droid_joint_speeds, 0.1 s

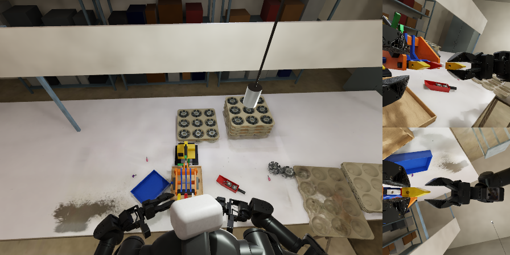R joints 16 -58 15 -126 27 -36 11, 278 -17 238, 26 96 -9, 37 -2 93, 17. L joints 35 39 15 -128 -24 -41 -31, 301 100 231, 43 -88 -20, -40 1 -92, 37. Camera -57 16 1258, 64 -3 -77, -5 -100 0

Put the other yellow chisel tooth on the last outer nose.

[-0.08, 0.02, 0.05, 0.07, -0.02, -0.02, 0.02, 1.00, 0.00, 0.00, 0.00, 0.00, 0.00, 0.00, 0.00, 0.60]
